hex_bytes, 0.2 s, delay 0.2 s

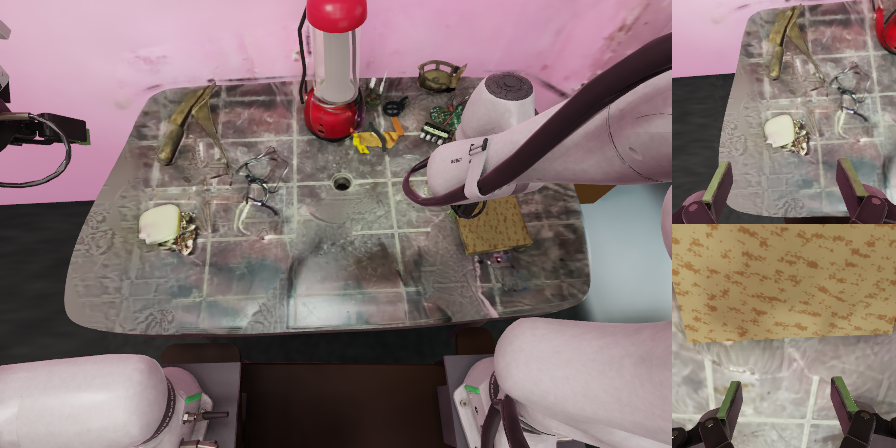R 248 777 418, 0 100 0, 17 0 -98, 80. L -403 452 342, -2 87 49, 100 1 2, 91. Camera 849, -1 91 42, 100 1 0

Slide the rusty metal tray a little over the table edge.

8008008008008008001C7800800800800800800002
